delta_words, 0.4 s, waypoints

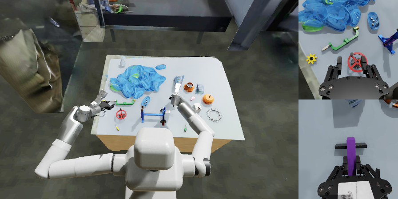R 233 1215 741, 13 81 57, 97 1 -23, 15. L -279 1008 567, 41 64 65, 85 0 -53, 40. Camera 1243, 1 86 51, 100 -1 0

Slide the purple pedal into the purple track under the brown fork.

R up 32 near 1 tipaway 0 close 11 L right 0 tipaway 0
